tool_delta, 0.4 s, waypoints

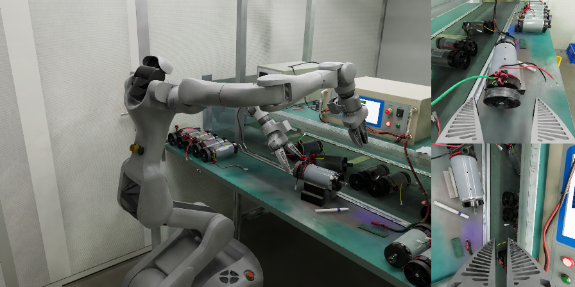R 579 512 1408, 44 87 23, 69 -49 54, 20. L 368 692 1599, 55 72 -42, -66 6 -75, 119. Base. Camera 815, 0 34 94, 100 0 0

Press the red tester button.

R491526470489491504492 L497497500492509493501 B501500500
